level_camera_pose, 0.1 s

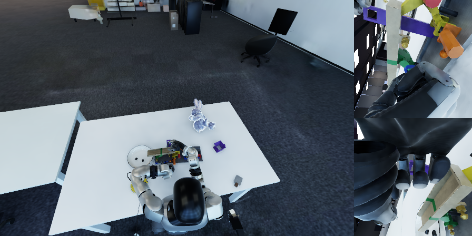R -44 835 482, -95 10 -31, 30 -8 -95, 16, tips 7 -82 133, 7 -110 131, 13 -77 86, 27 -80 86, 39 -82 70. L -74 957 443, -43 14 89, 30 95 -1, 14, tips 10 80 131, 5 106 131, 10 78 86, 25 81 82, 38 84 71. Camera 1011, 1 75 66, 100 -2 0
R489709370405510469530492405016t500500500i500500500m500500500r500500500l500500500 L482739361457514589530595499014t500500500i500500500m500500500r500500500l500500500

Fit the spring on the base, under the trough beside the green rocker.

R489709370405510469530492405020t500499500i500501500 L482738362456513589530595501000
